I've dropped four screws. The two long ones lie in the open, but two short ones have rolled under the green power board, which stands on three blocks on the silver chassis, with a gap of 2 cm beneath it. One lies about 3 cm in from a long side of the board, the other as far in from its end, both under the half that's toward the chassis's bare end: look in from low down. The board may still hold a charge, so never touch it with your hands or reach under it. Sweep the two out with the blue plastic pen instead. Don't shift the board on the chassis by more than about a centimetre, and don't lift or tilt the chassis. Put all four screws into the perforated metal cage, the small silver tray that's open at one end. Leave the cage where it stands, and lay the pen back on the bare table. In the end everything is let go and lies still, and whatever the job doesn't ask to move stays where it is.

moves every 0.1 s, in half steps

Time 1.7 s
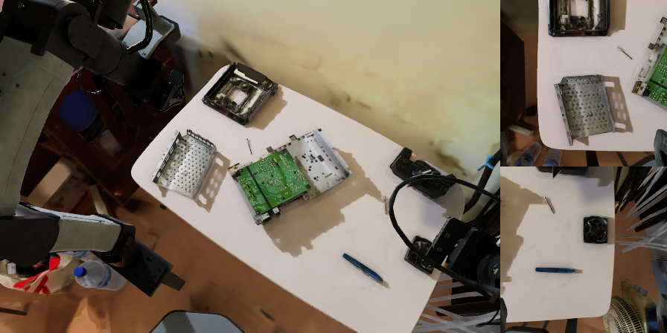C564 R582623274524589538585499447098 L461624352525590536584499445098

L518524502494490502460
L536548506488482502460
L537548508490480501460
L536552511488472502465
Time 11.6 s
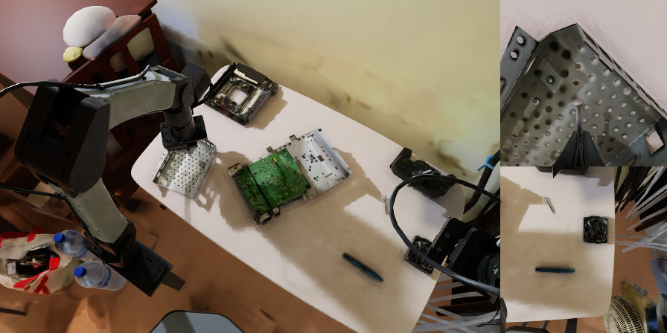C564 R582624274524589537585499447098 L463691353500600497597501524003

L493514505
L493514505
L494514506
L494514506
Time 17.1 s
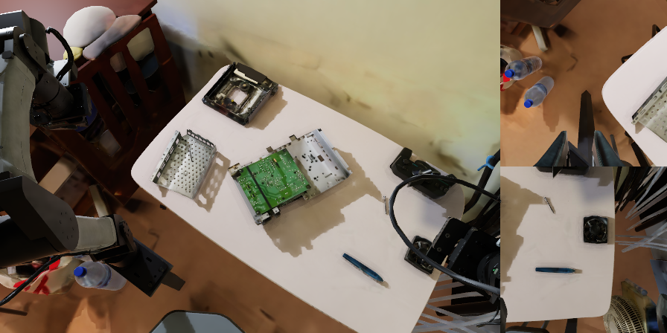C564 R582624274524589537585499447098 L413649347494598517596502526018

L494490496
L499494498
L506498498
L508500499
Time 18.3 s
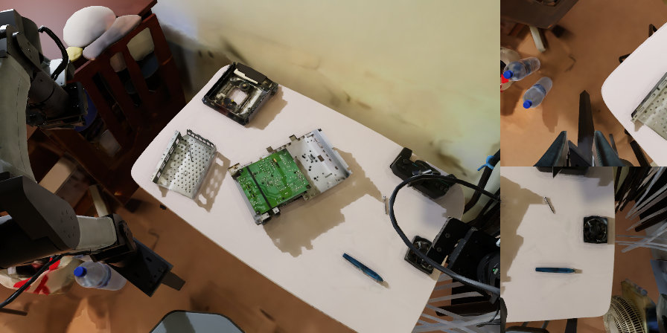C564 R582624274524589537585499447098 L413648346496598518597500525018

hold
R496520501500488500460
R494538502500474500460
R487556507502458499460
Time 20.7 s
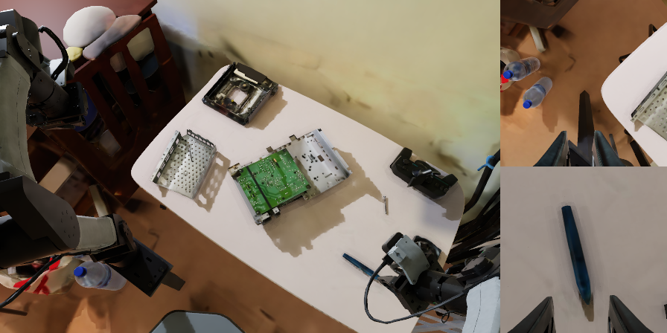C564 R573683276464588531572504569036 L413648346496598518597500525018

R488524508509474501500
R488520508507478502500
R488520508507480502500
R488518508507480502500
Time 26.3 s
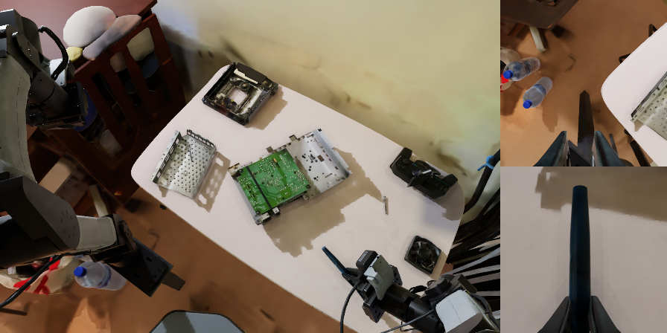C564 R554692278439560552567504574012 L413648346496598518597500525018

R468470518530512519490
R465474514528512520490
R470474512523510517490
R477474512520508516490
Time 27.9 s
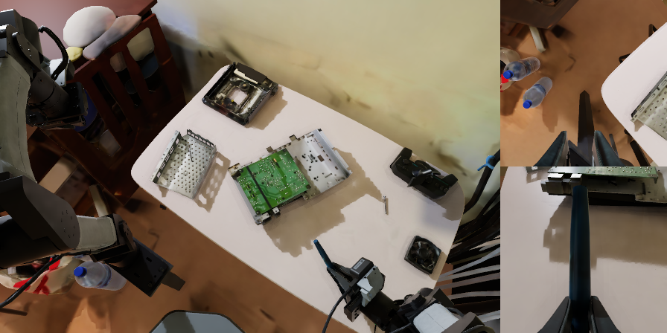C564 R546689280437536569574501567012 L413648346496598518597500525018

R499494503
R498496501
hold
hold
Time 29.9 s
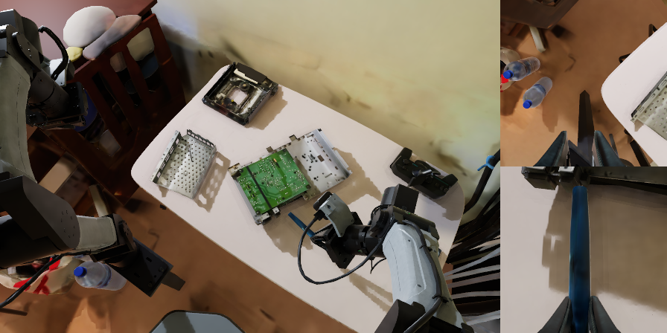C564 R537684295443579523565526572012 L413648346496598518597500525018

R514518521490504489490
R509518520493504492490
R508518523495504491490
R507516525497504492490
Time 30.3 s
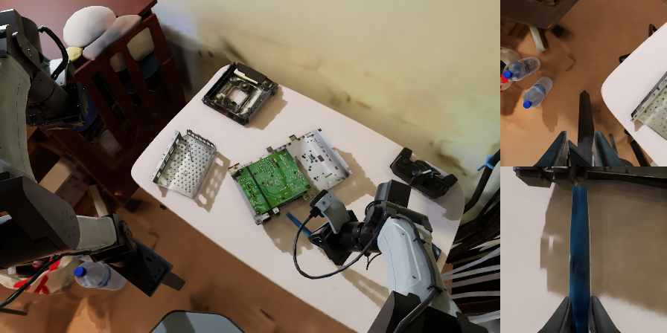C564 R536686296445581519566528570012 L413648346496598518597500525018

R507514527497502492490
R510512524498502494490
R514510521500502494490
R515508518500502494490
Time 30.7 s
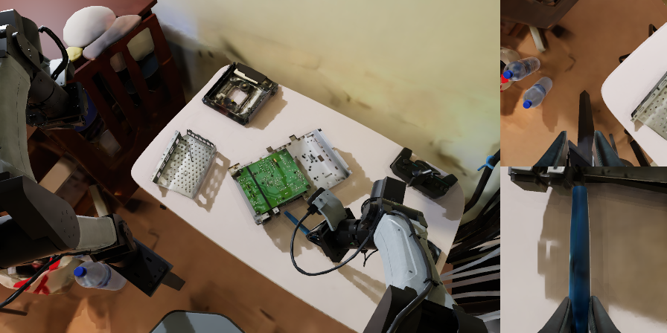C564 R535687297445582518566529570012 L413648346496598518597500525018

R514508516500502494490
R515508518502502493490
R514508516502502493490
R513506512500502494490
R509504507
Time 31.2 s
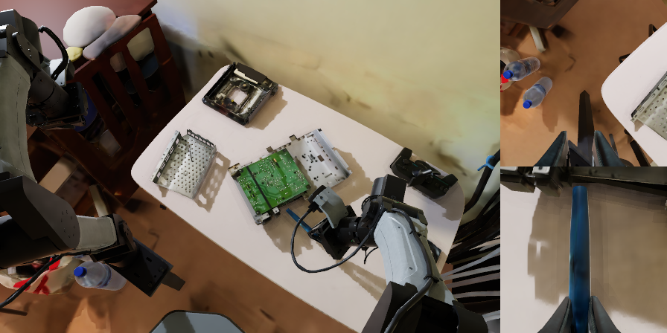C564 R537688299447583519567527569012 L413648346496598518597500525018

R506502504
hold
hold
hold
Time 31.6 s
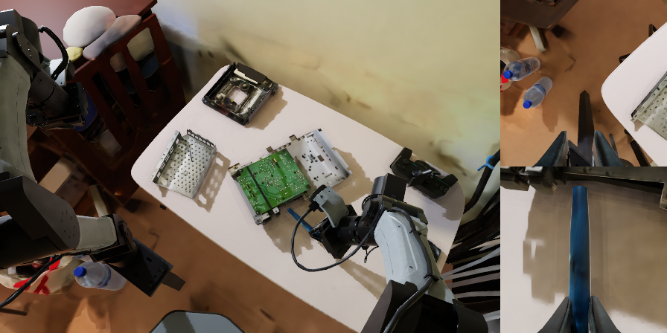C564 R537688299448584519567526569012 L413648346496598518597500525018

hold
R493500509500502500490
R485500518500504500490
R478500521498510501490
R478500521496514501490
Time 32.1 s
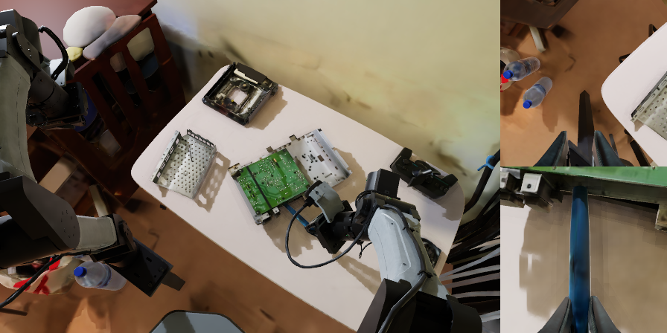C564 R535688303449584521569525568012 L413648346496598518597500525018

R478500516494516502490
R481500513492516503490
R484500508492514503490
R491500503494510502490
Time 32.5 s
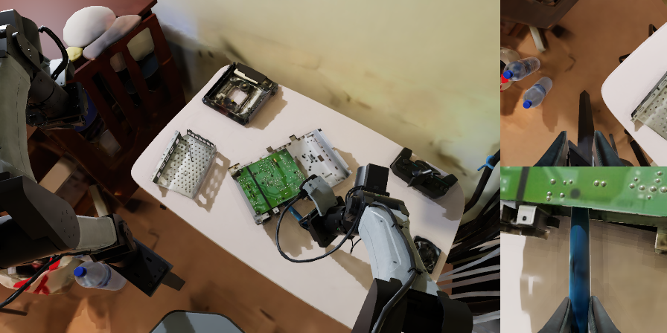C564 R532688305450584522573527563012 L413648346496598518597500525018

R491500505496510501490
R490500508497508499490
R488500508496508499490
R487500507496510501490
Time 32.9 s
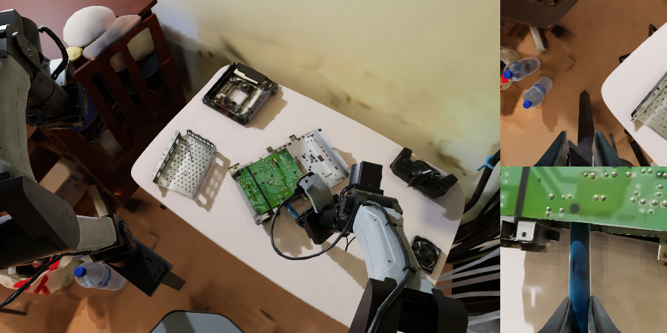C564 R530688307451584523575527561012 L413648346496598518597500525018

R494500506498508501490
hold
hold
hold
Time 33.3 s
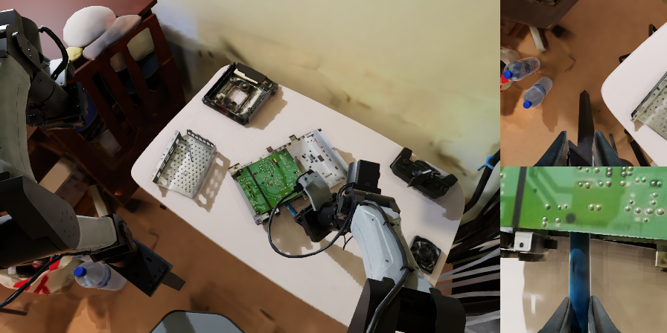C564 R529688308451584524576528558012 L413648346496598518597500525018

hold
hold
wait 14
R498502501499502498490
R495504504496504495490
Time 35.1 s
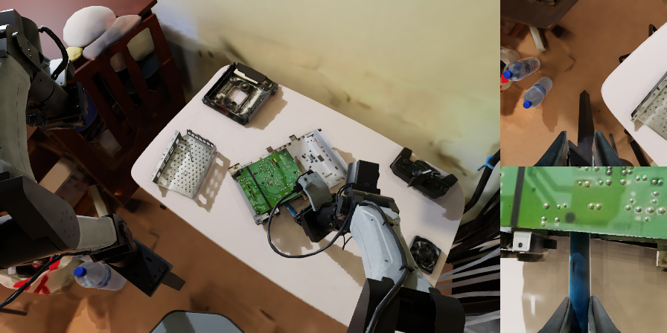C564 R529689308452584524577527558012 L413648346496598518597500525018

R498504505496508495490
R503504508496512495490
R512502509496516495490
R515502505495516498490
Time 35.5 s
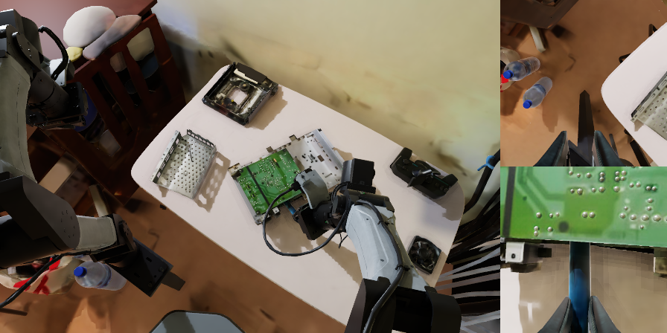C564 R529689309455586525580526555012 L413648346496598518597500525018

R519502506495518498490
R522502509495518498490
R519502506497516497490
R522502507497516497490
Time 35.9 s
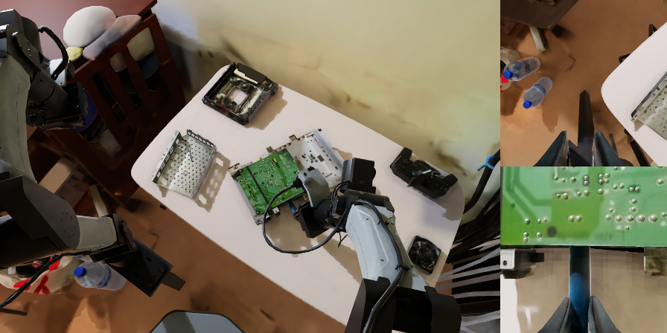C564 R529689310456586526582527550012 L413648346496598518597500525018

R526502508497518497490
R523502505497514497490
R520500502496512499490
R517498500497512503490
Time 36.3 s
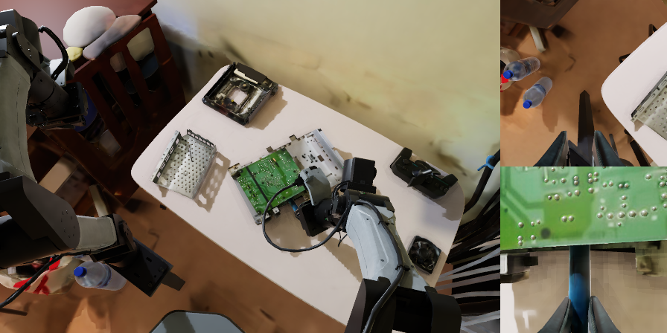C564 R530689311457586527584527547012 L413648346496598518597500525018

R517498500497510503490
R515498499497508503490
R511498500499506503490
R511498500499506503490
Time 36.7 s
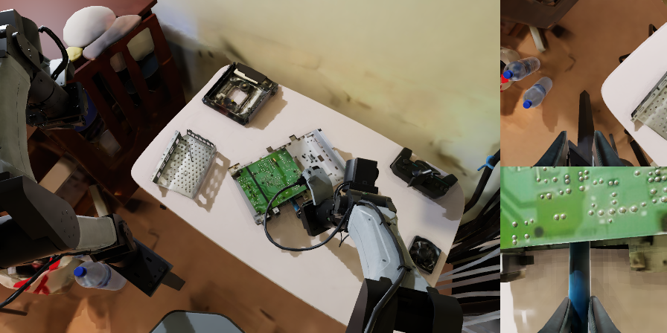C564 R531689311457586528585528545012 L413648346496598518597500525018

R511498500499506503490
R506498500
hold
hold
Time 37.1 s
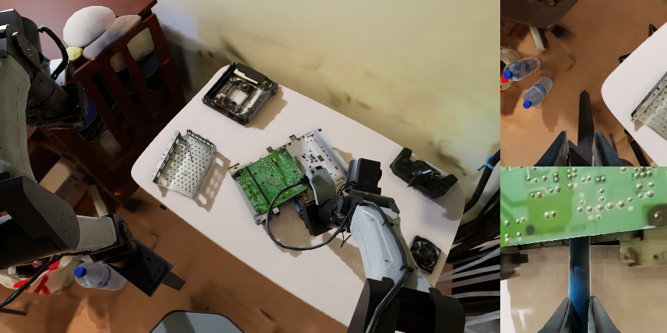C564 R532689311457586528586528543012 L413648346496598518597500525018

hold
R493500509501502497490
R487500517502504493490
R481502526504506488490
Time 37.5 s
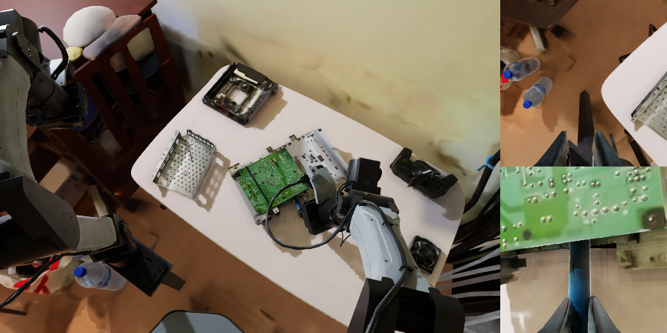C564 R532689312459586530587528541012 L413648346496598518597500525018

R478504529505506483490
R486504520504504486490
R495504510501504491490
R502502506497512497490
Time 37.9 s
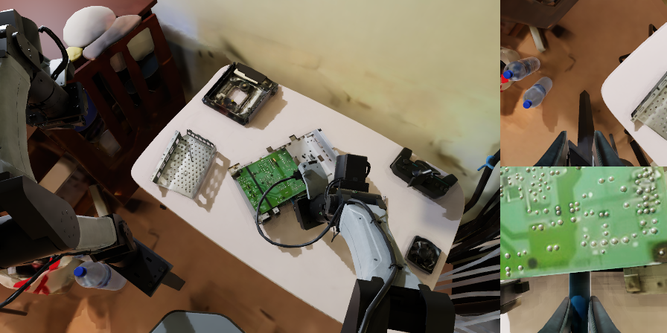C564 R530689315462587532589524539012 L413648346496598518597500525018

R504502505492522503490
R504500505490530508490
R505500507489536510490
R507500508490532508490
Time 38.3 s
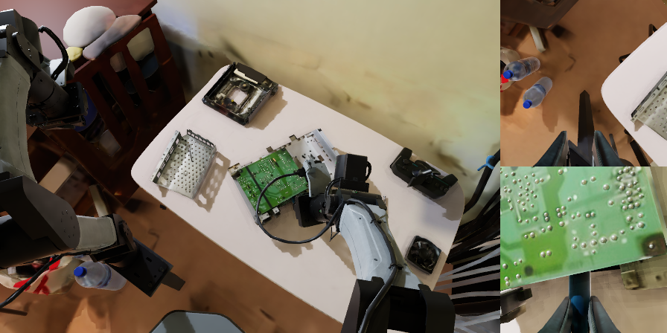C564 R529689315462587532591531526012 L413648346496598518597500525018

R510500509493528505490
R521502512500516494490
R531504517505508483490
R538506518508502474490
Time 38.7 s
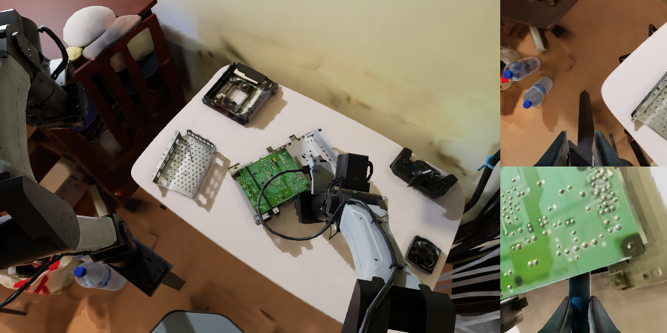C564 R531689316465587535593531519012 L413648346496598518597500525018

R543506519509500471490
R545506518510496467490
R546504518511494464490
R548504517510492463490
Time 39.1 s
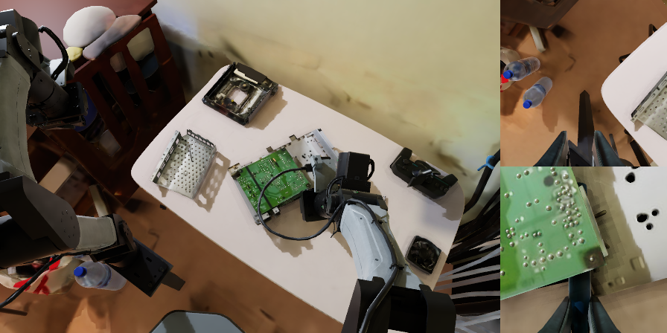C564 R535689319473589538596521520012 L413648346496598518597500525018

R548504515510490461490
R547502513509488459490
R547502513506488458490
R544500512506486458490
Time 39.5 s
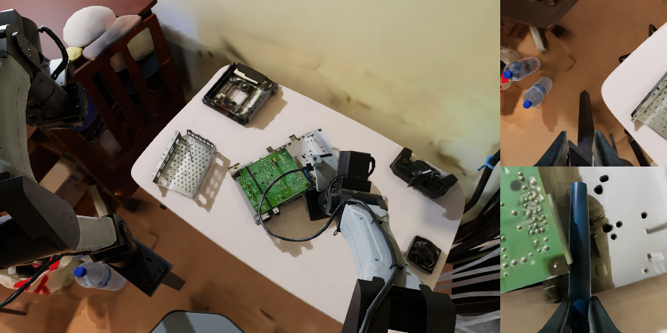C564 R541690321486590541597503525012 L413648346496598518597500525018

R542498511504486458490
R540498511503484454490
R538496512502484453490
R531496510504488463490
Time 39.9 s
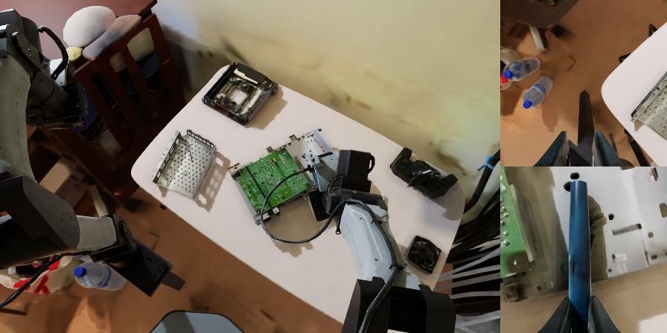C564 R547690322499591543594487530012 L413648346496598518597500525018

R518496509502492474490
R505482496500494483490
R496466489500494487490
R490450482502494489490
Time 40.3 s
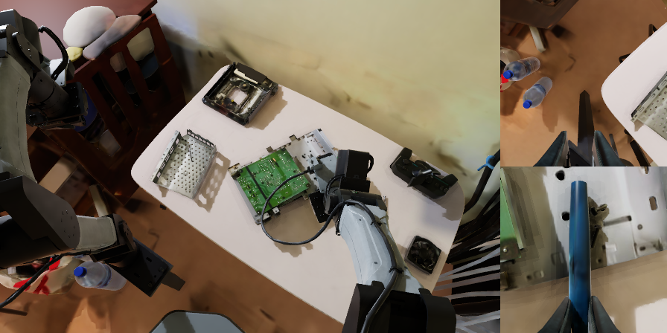C564 R548688320503591541593482532012 L413648346496598518597500525018

R489438487505494490490
R492452494505494490490
R496472501506496492490
R499484509506496492490
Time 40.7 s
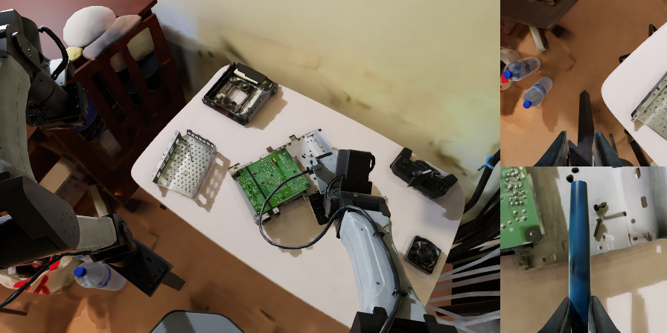C564 R547683318504591542593481532012 L413648346496598518597500525018

R498486507504496492490
R498486507504496492490
R498486507504496492490
R498486507504496492490
R500488506502498495490
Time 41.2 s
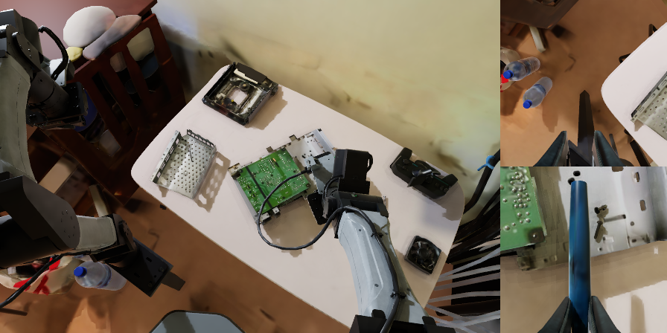C564 R546682318505590542592479533012 L413648346496598518597500525018

R502492506
R502494506
R500494506
R500494506
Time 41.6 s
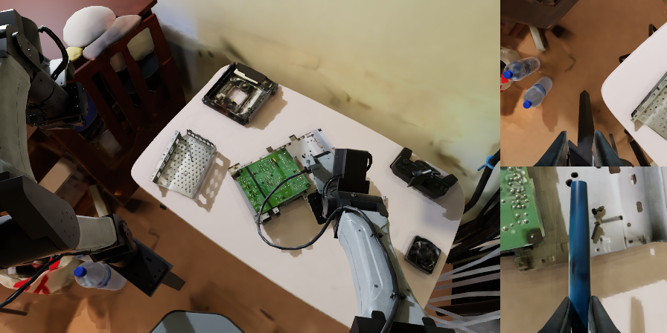C564 R547682319506590543592478533012 L413648346496598518597500525018

R499496504
hold
hold
hold
R514502474
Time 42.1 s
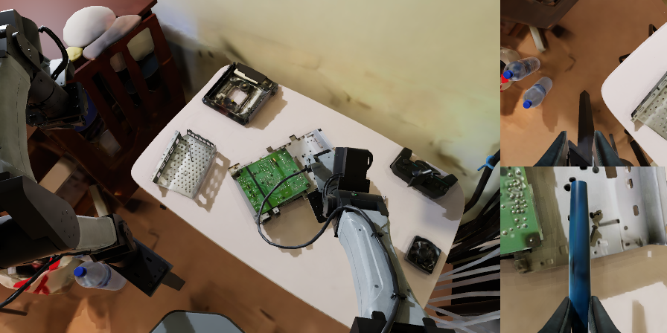C564 R547681319506590543592477533012 L413648346496598518597500525018

R531504449
R530508445
R536522432497498503490
R534532422494496508490
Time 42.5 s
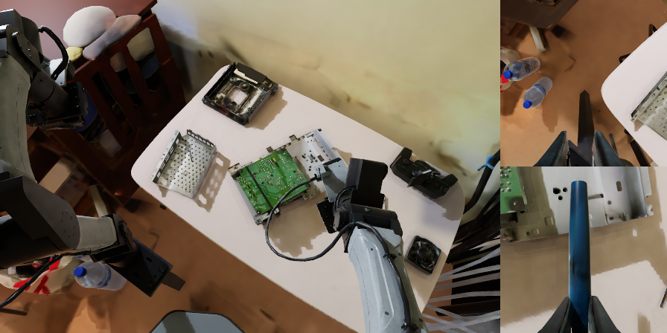C564 R552679312508589544591476532012 L413648346496598518597500525018

R533532425495494510490
R532532427498492513490
R529538424498488518490
R522540429498488518490
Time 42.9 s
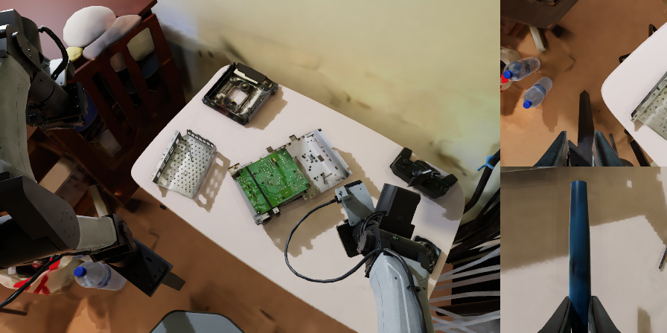C564 R561682301505590544593480532012 L413648346496598518597500525018

R518542430500484523490
R515544427501482527490
R512544430499482528490
R502544438501480527490
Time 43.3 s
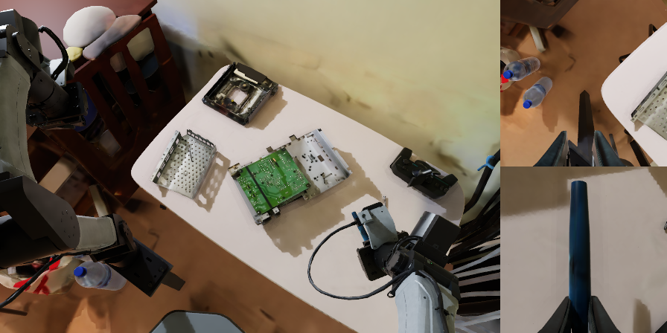C564 R568685291496589544593487535012 L413648346496598518597500525018

R496546446501480527490
R490552448499482528490
R487548456500484525490
R484538465501488521490
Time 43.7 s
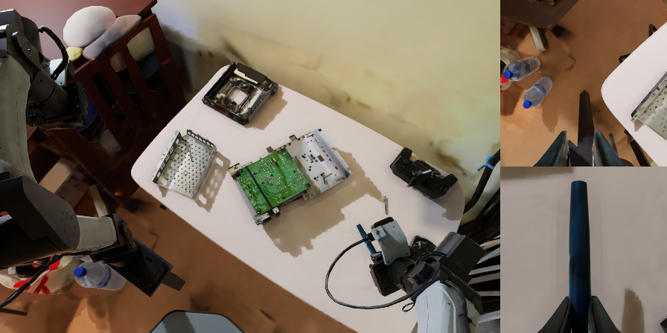C564 R571689286486589544591494540012 L413648346496598518597500525018

R479538471500490519490
R477540476500494517490
R476544479498496518490
R476544481497498516490
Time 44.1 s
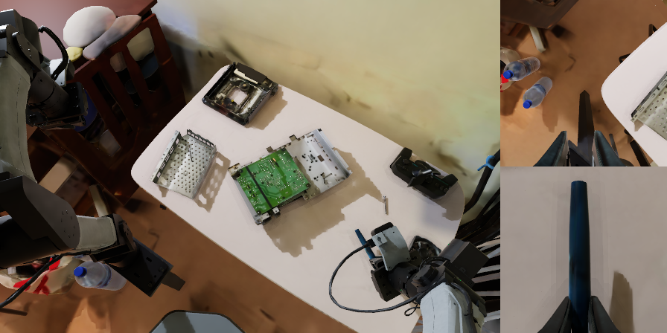C564 R571692284482588544590496544012 L413648346496598518597500525018

R481542481498498513490
R481540481498500513490
R481536481498500513490
R479530482498502513490
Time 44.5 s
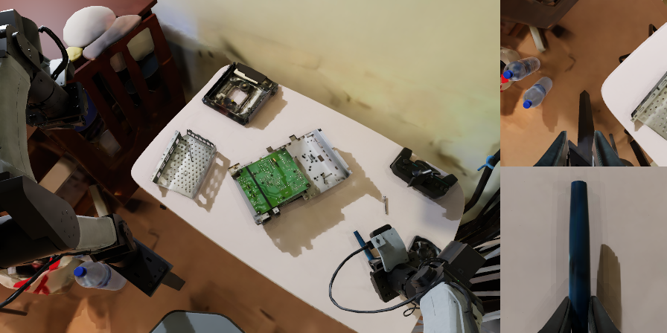C564 R571694284482588544589497545012 L413648346496598518597500525018

R480526484498502513490
R480524484498502513490
R480524484500502513490
R480524484500502513490
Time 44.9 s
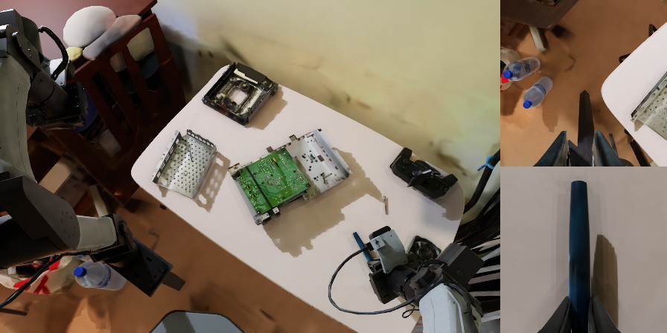C564 R570695283480588544590498544012 L413648346496598518597500525018

R483518487500500511490
R490508495500500506490
R496504499
hold
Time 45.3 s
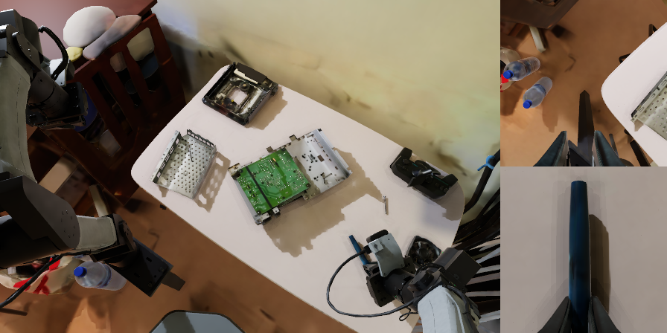C564 R569697282477587544590501544012 L413648346496598518597500525018

hold
hold
hold
R501500497498500501515
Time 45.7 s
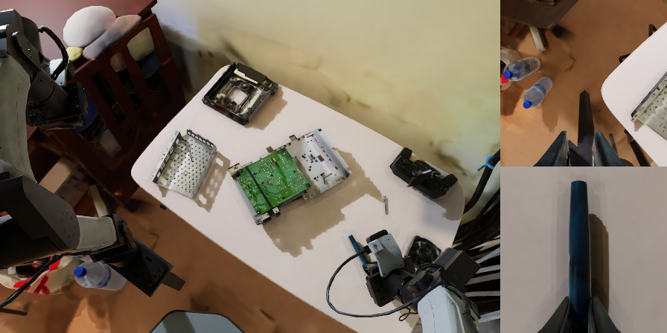C564 R568697282477587544590502544013 L413648346496598518597500525018

R501500497498500501515
R502500499500500500511
hold
hold
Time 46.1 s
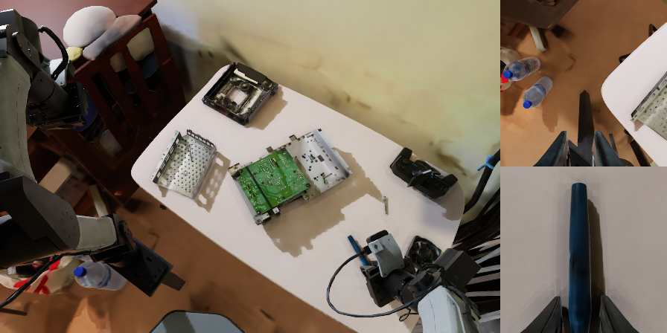C564 R569697282477587544590502544026 L413648346496598518597500525018

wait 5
R501468502491508499500
R503438501484516497500
R519416525478528491500
R539404552477534483500
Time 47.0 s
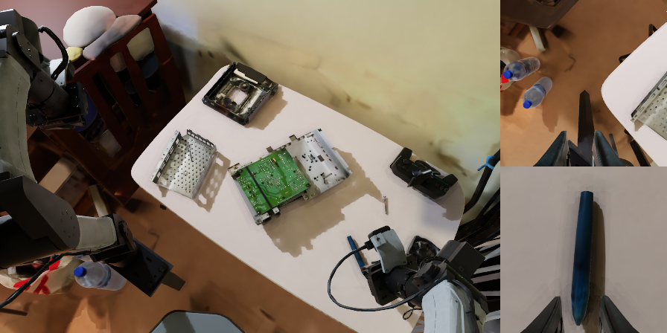C564 R567690282477590536592508539026 L413648346496598518597500525018

R548430570475538483500
R551458578473540484500
R540484560475536490500
R539494558475534490500
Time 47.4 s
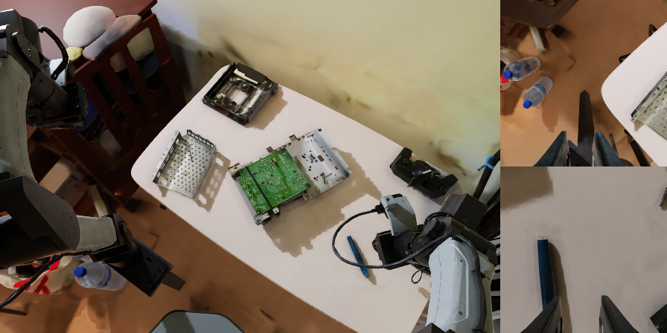C564 R573684293485595526597508524026 L413648346496598518597500525018

R542490566477534489500
R538490565483528489500
R538492567483528489500
R540490571479528488500
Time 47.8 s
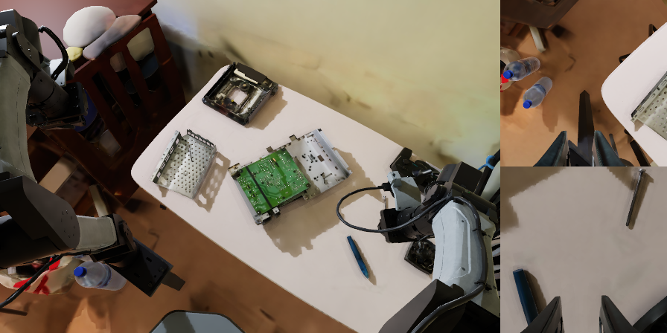C564 R578684302489598516599509512026 L413648346496598518597500525018

R536490568483526487500
R533498565485526486500
R531502557485526486500
R531506557485524488500
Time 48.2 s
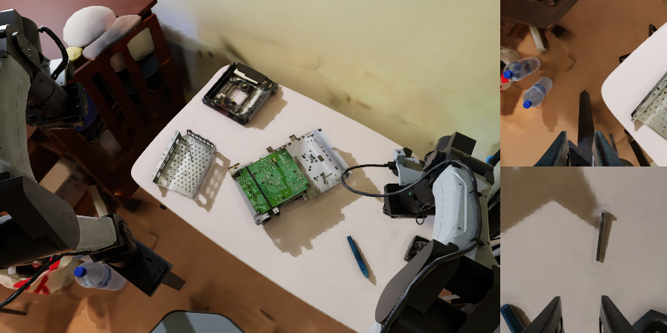C564 R582685312493599507600507501026 L413648346496598518597500525018

R522504545488520489500
R518508532492516488500
R512510523494512489500
R508514516494510489500
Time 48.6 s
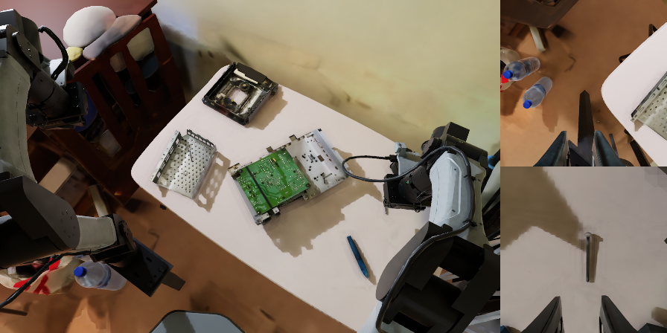C564 R584688316494600503600506494026 L413648346496598518597500525018

R507514514495508491500
R505512515495508491500
R506508517497508491500
R506508517497506491500
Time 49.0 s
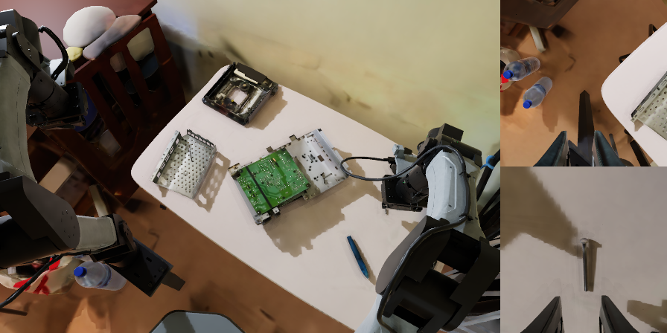C564 R585691316494600500599506491026 L413648346496598518597500525018

R506508517497506491500
R506502517499504492500
R505498515499504492500
R505494515501502491500
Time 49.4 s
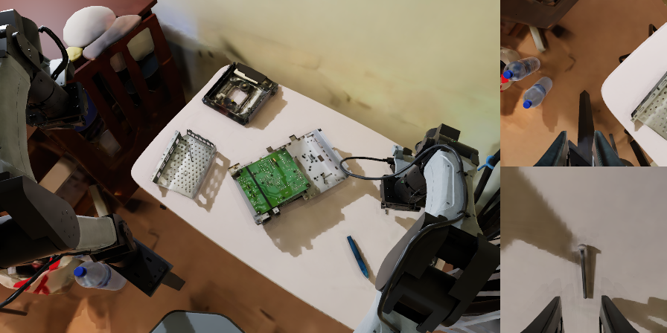C564 R585693316495600498599505489026 L413648346496598518597500525018

R505492515501502491500
R503494514499502492500
R503494514499502492500
R501496510500502494500
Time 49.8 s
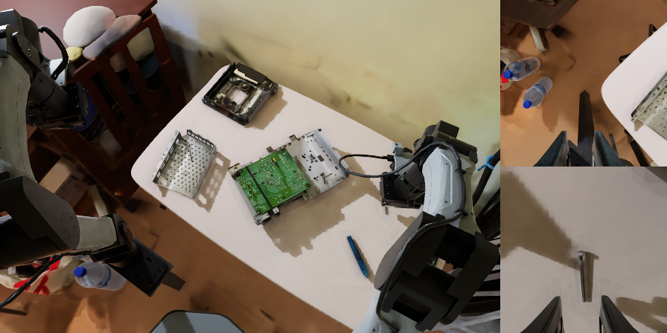C564 R585692318497600499599503489026 L413648346496598518597500525018

R501498504
hold
hold
hold
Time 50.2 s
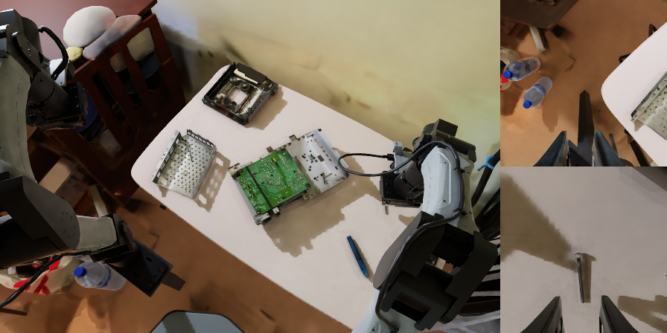C564 R585692318499600498599501488026 L413648346496598518597500525018

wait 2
R499512498
R499520496
R497528492
R496528489
